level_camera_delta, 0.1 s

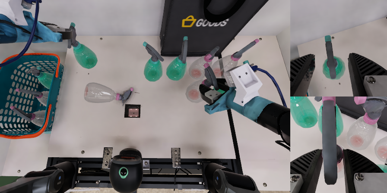R 213 426 162, -32 71 63, 89 -2 46, 30. L -280 352 329, 25 72 65, 93 -1 -36, 50. Camera 583, -1 96 28, 100 1 0

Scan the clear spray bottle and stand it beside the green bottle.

R514503509499508501470 L497496502502500501501
